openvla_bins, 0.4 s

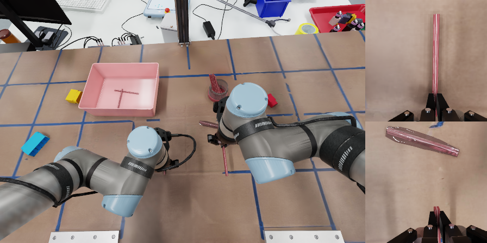R 151 84 631, 6 41 91, 100 -5 -4, 6. L -73 185 675, 6 44 89, 100 -5 -4, 5. Camera 704, -5 -41 -91

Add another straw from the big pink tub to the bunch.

128 128 128 128 128 128 10 128 128 128 128 128 128 1
